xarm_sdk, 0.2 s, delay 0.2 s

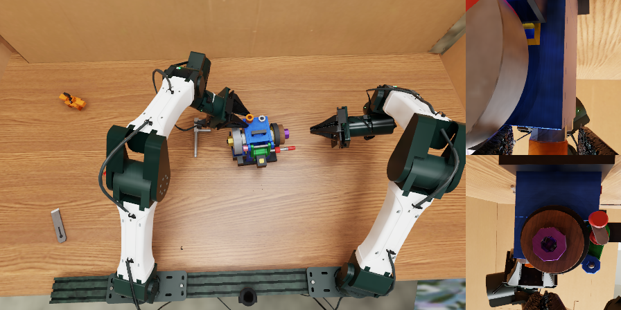R 396 -207 112, 8 94 -32, -100 7 -5, 0. L 428 -8 128, -14 -84 -53, 99 -14 -3, 33. Camera 62 39 785, 37 -2 -93, -3 -100 1
right.set_servo_cartesian([396.3, -206.5, 112.0, -171.0, 71.2, -85.4])
right.set_gripper_position(0)
left.set_servo_cartesian([428.2, -8.4, 128.2, -177.0, 57.7, 84.4])
left.set_gripper_position(315)

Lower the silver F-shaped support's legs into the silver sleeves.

right.set_servo_cartesian([396.3, -206.4, 112.1, -171.0, 71.2, -85.4])
left.set_servo_cartesian([434.4, 11.7, 153.3, -180.8, 59.8, 80.8])
left.set_gripper_position(321)
